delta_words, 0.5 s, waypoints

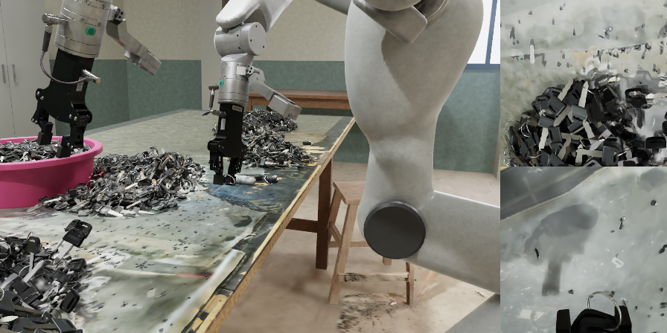R -45 215 839, -9 97 -23, -57 -25 -78, 29. L -277 116 655, -35 93 13, 80 37 -48, 36. Camera 294, 0 23 97, 100 -1 0

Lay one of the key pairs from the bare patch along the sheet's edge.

R left 16 down 5 near 84 ccw 29 tipleft 8 close 11 L right 0 open 1
